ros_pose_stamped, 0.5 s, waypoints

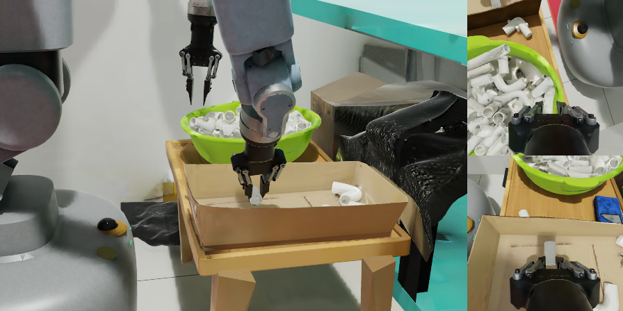R 403 -128 36, 6 50 -86, 100 0 7, 19. L 337 188 142, -9 -4 -99, -96 27 8, 28. Camera 186 -1129 477, 16 93 -33, 98 -17 0
right_pose: {position: {x: 0.4033, y: -0.1285, z: 0.0361}, orientation: {x: -0.677, y: -0.689, z: -0.206, w: 0.159}}
right_gripper: {position: 0.0192}
left_pose: {position: {x: 0.3370, y: 0.1875, z: 0.1416}, orientation: {x: 0.602, y: -0.797, z: -0.010, w: 0.051}}
left_gripper: {position: 0.0276}

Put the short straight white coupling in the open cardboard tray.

right_pose: {position: {x: 0.4041, y: -0.1296, z: 0.0293}, orientation: {x: -0.676, y: -0.689, z: -0.206, w: 0.158}}
right_gripper: {position: 0.0036}
left_pose: {position: {x: 0.3361, y: 0.1910, z: 0.1358}, orientation: {x: 0.602, y: -0.797, z: -0.009, w: 0.050}}
left_gripper: {position: 0.0281}
